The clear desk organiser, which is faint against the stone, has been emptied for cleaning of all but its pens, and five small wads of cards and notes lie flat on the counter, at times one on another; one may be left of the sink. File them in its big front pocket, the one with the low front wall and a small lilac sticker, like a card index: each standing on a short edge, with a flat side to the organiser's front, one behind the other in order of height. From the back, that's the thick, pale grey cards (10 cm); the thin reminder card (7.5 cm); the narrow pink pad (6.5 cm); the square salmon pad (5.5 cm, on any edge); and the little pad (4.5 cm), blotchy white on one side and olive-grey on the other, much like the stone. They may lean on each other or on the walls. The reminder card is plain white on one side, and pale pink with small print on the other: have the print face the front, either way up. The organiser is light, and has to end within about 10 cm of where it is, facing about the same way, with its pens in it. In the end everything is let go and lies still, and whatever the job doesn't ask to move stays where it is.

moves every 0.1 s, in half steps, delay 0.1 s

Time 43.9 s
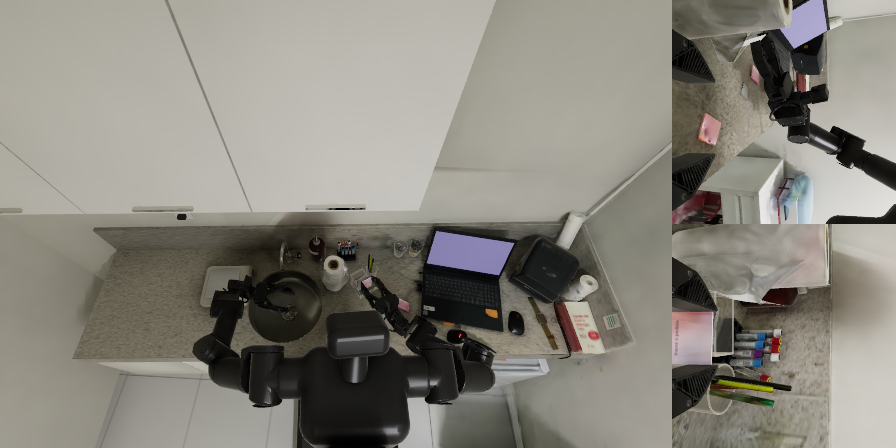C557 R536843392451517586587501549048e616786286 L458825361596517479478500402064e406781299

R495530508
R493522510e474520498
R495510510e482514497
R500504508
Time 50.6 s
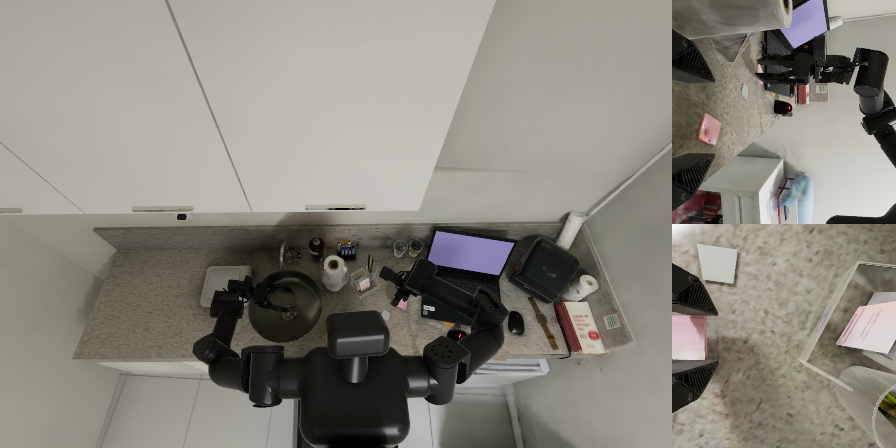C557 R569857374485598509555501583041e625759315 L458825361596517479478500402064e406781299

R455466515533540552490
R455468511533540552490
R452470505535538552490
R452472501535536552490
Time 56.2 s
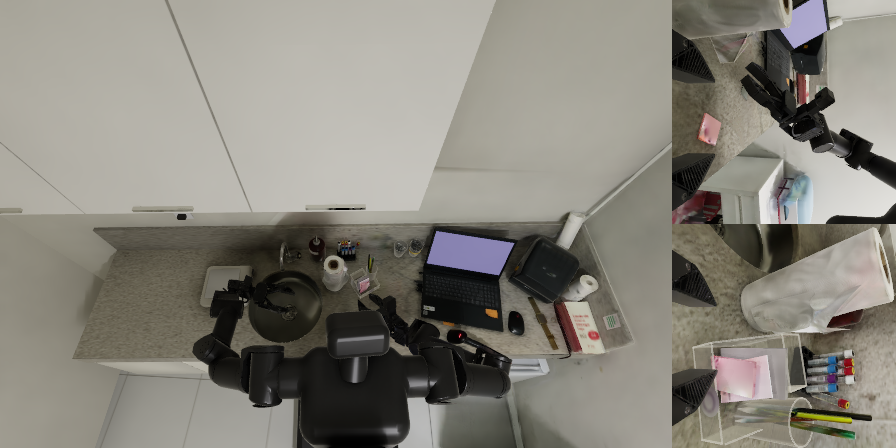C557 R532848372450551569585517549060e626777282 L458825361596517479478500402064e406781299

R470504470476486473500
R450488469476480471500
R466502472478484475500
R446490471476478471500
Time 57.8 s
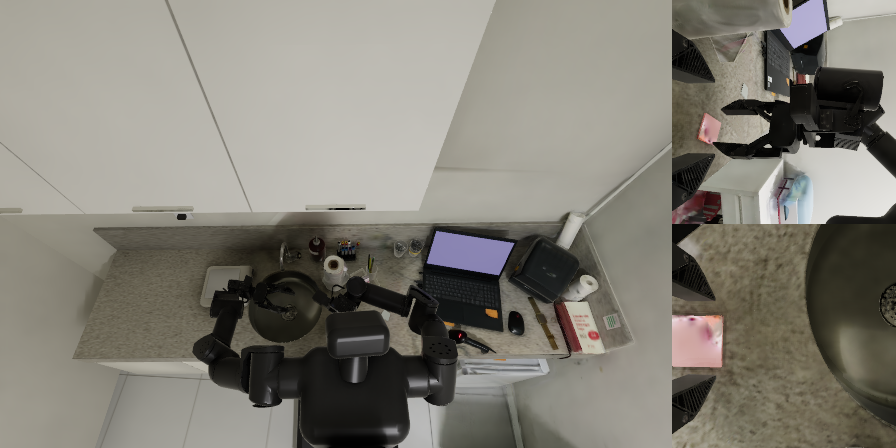C557 R505855344498600501560500580066e578780330 L458825361596517479478500402064e406781299

hold
hold
R500502500
R500506500
R500516500498502498500e503482516
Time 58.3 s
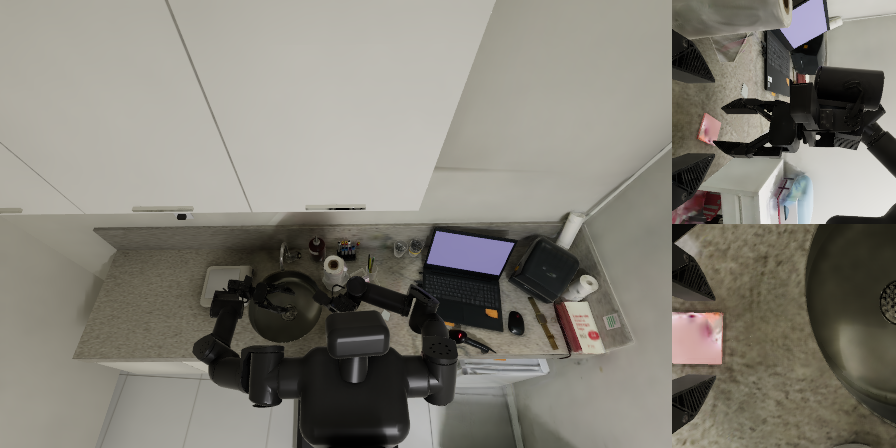C557 R506855344498600501560500580066e578779331 L458825361596517479478500402064e406781299

R502522500e503478518
R506528508
R504534504
R500532498
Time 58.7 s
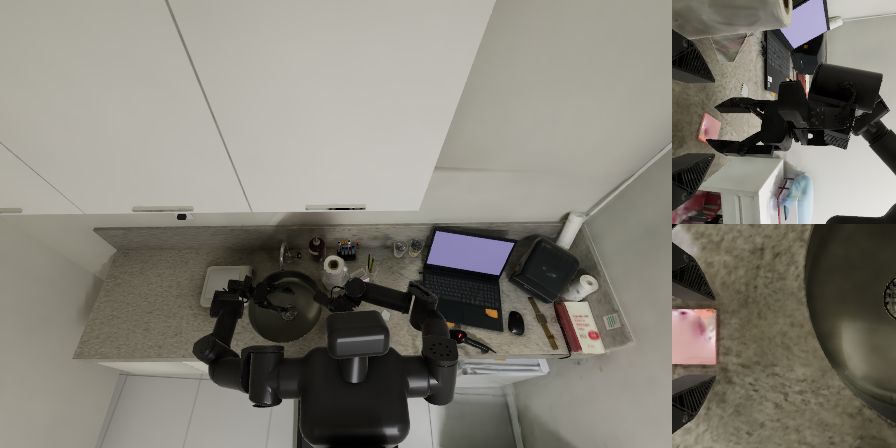C557 R506860345499600501561500579066e578777332 L458825361596517479478500402064e406781299

R498528494e500494506
R500518494e503488510
R504510502
R502504504
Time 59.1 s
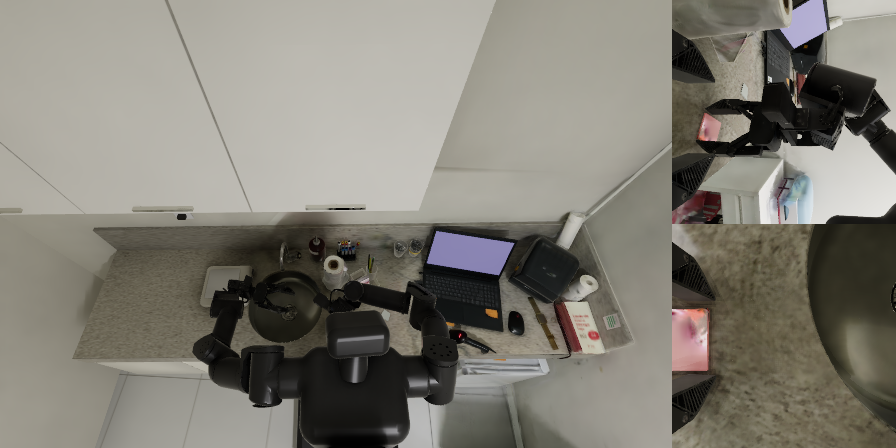C557 R506864344499600500561500579066e578777333 L458825361596517479478500402064e406781299

hold
R498502500500502500468
R498502500500500500468
R500500500500500500475e502492506
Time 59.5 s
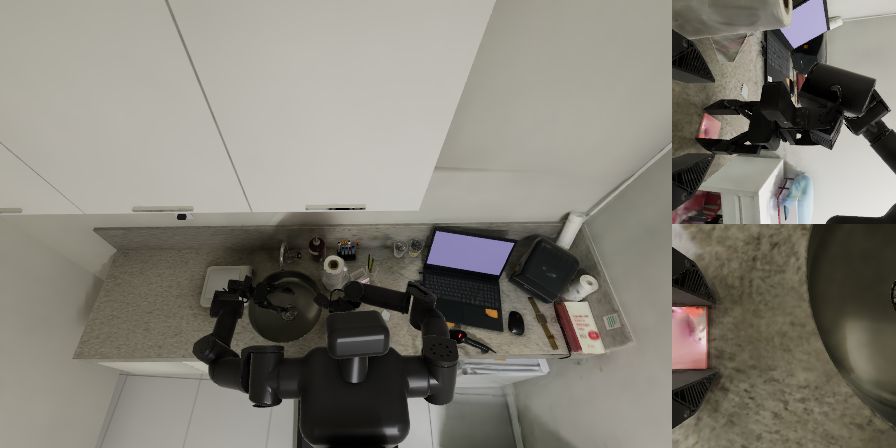C557 R506865344499600501561500579055e578777333 L458825361596517479478500402064e406781299

R500500498500500500486e504492506
R500500500500500500486
R500500500500500500486
hold
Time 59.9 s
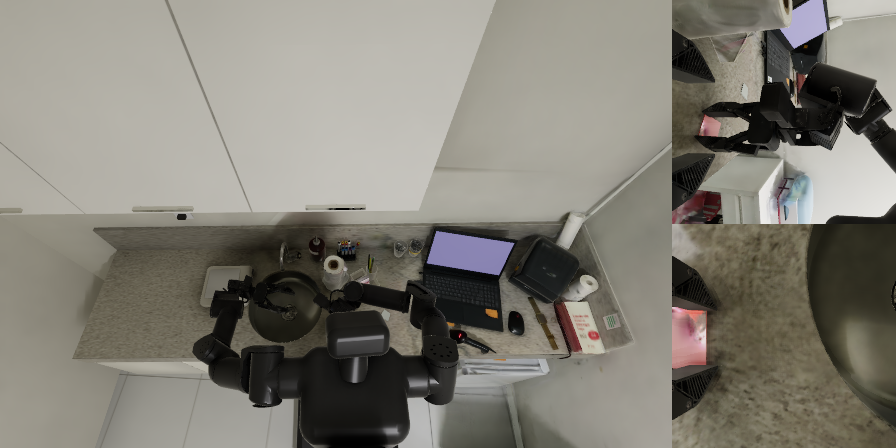C557 R506865344499600501561500579050e578776334 L458825361596517479478500402064e406781299

R500496500
R500490500
R500480502
R502472504502502502490
R509470513507504510490
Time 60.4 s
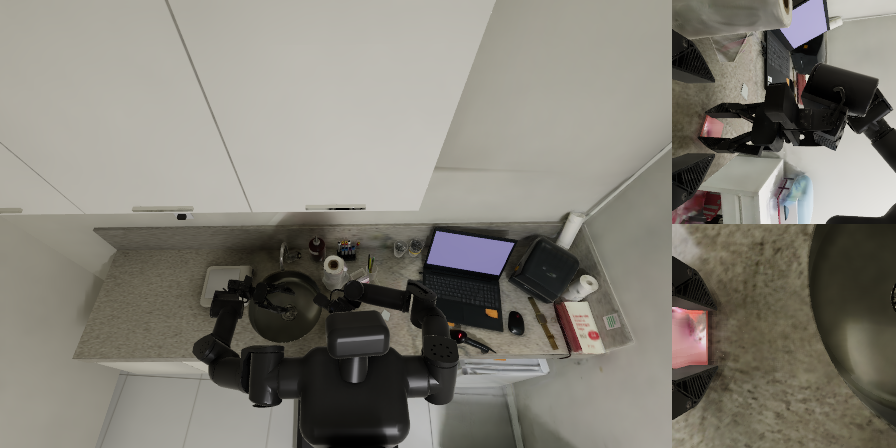C557 R506862344499600501561500579050e581776333 L458825361596517479478500402064e406781299

R515474521511506513490
R526478528517508521490
R530480530520510527490
R538480532522512527490
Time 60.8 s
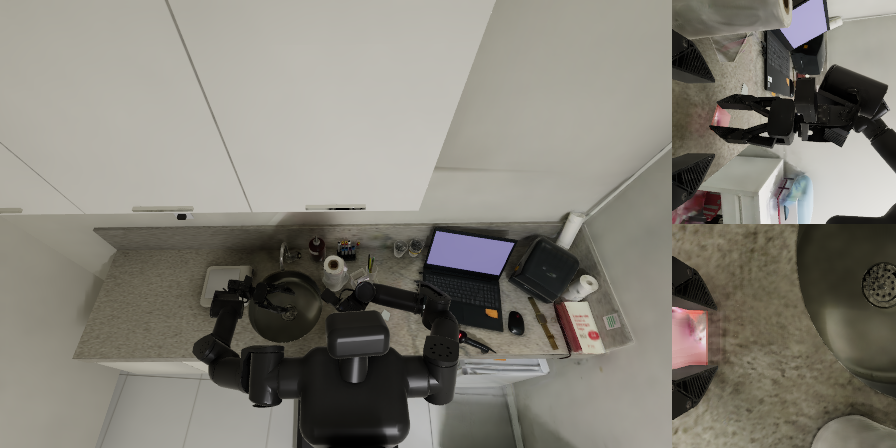C557 R509857350488599511564499577050e591775330 L458825361596517479478500402064e406781299

R538480532524512529490
R538480530524512529490
R542480529524512527490
R538480530524512527490
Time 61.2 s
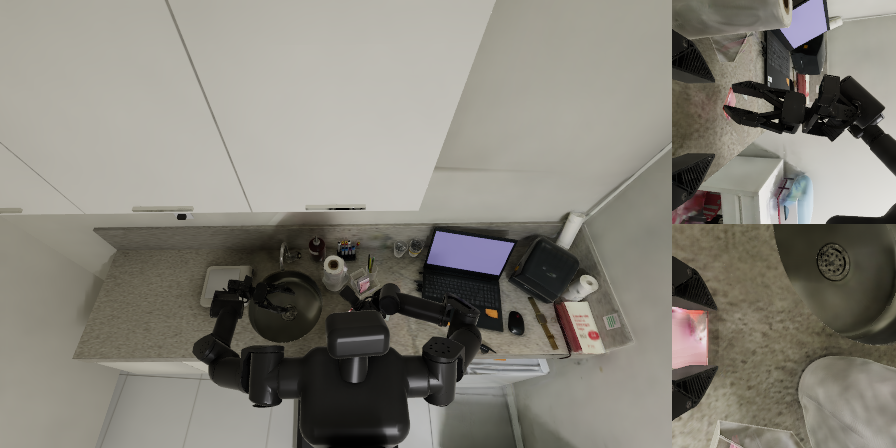C557 R517853359471590531571499571050e611774318 L458825361596517479478500402064e406781299

R540482528524512527490
R542484525526510524490
R542486525526510524490
R542488523526512524490
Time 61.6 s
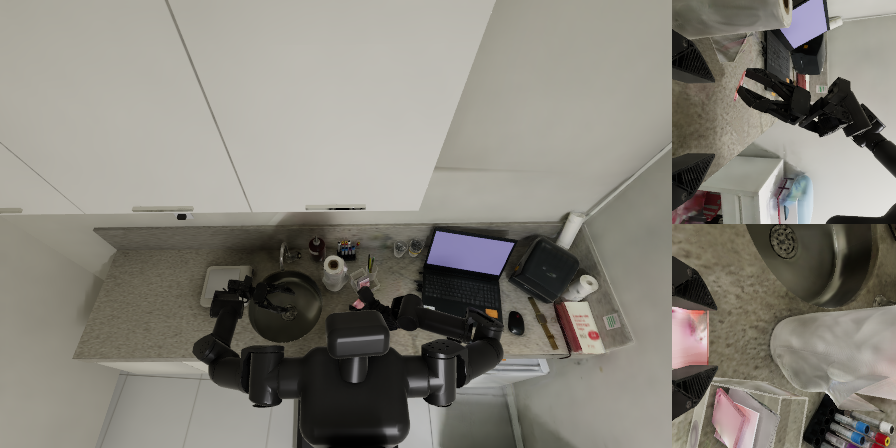C557 R524847368458575551576499565050e625770305 L458825361596517479478500402064e406781299

R544490523525512522490
R544492523525512520490
R542492527525512520490e507510449
R542492527527512520490e499520456
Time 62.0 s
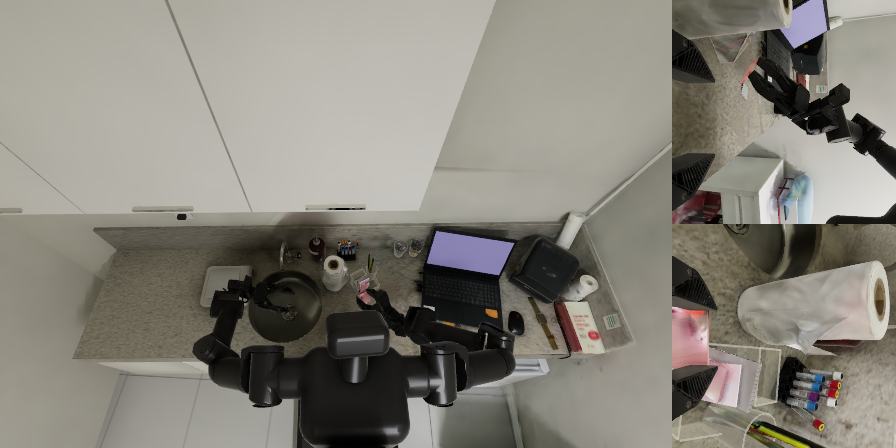C557 R532842376451551571582499557050e630768294 L458825361596517479478500402064e406781299

R544490529527512520490
R536494526525510518490
R532492526523510517490
R521498517515506511490
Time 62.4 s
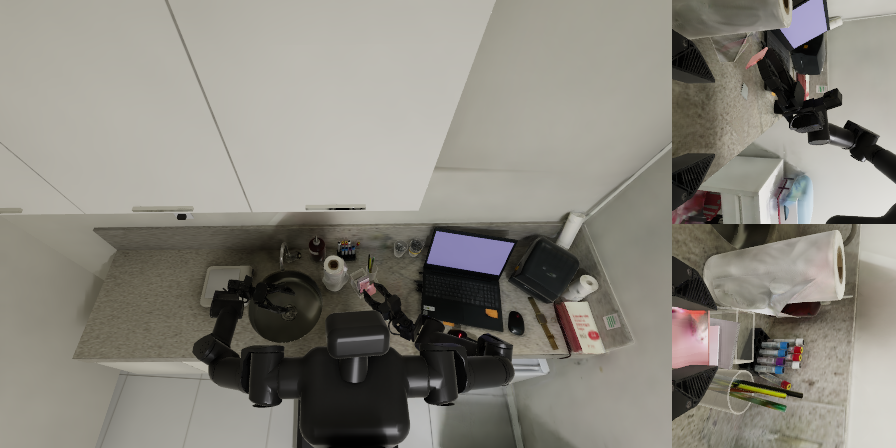C557 R539839382451532581586500551050e629772289 L458825361596517479478500402064e406781299

R515500509508504505490
R504498504
hold
hold
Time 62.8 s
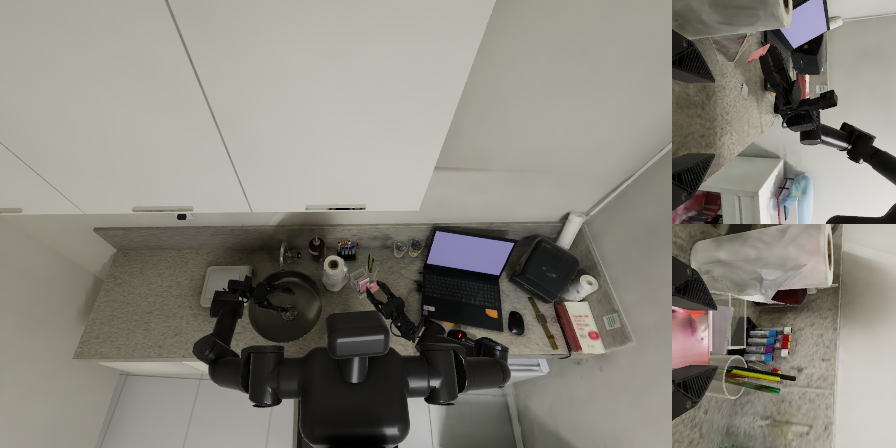C557 R542838384452525584587500549050e627775288 L458825361596517479478500402064e406781299

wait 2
R496500504502500502490
R493500510504500504490
R487502521508500505490
R482504529512500505490
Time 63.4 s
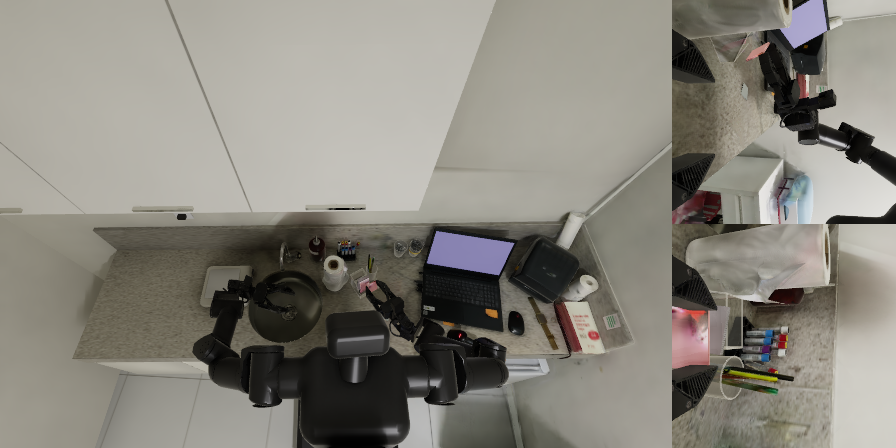C557 R541838386452522585587500549050e625777288 L458825361596517479478500402064e406781299

R485512523508500503490
R491518517506500504490
R497526510
R498534504
